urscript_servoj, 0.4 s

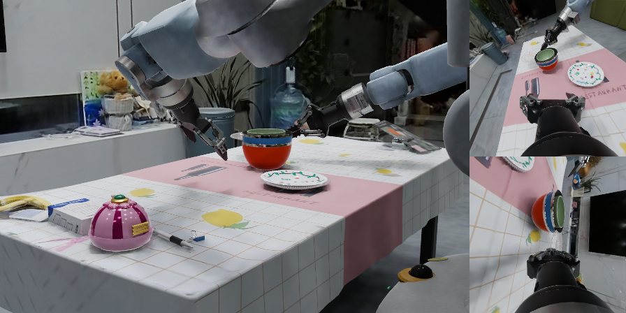R joints -49 38 -7 87 -38 -5 -3, 593 -295 59, 85 25 -46, 44 13 89, 2. L joints 12 -63 20 -62 1 -3 63, 578 24 72, 11 -69 -71, -95 13 -27, 100. Camera -150 925 281, 58 -79 -19, -81 -59 0
servoj([-0.8536, 0.6631, -0.1245, 1.5235, -0.6614, -0.0816, -0.0567]) # right
rq_move(249) # right
servoj([0.2072, -1.1029, 0.3418, -1.0848, 0.0210, -0.0498, 1.1003]) # left
rq_move(9) # left

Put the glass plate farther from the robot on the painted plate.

servoj([-0.8510, 0.5415, -0.0742, 1.6715, -0.5909, -0.0629, -0.1481]) # right
rq_move(255) # right
